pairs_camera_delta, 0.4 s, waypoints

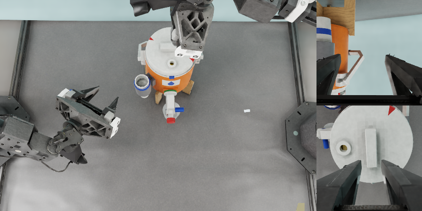R 39 -145 601, -24 26 94, 0 -96 27, 21. L -131 -23 707, 41 -53 74, -87 -47 15, 51. Camera 810, 0 -28 -96

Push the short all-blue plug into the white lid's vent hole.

R: position x=-1 y=-2 z=-3 rotation rx=+0.2 ry=-0.5 rz=+0.2 grip=-1 | L: position x=-121 y=+9 z=+69 rotation rx=-9.5 ry=-11.8 rz=-25.6 grip=+1
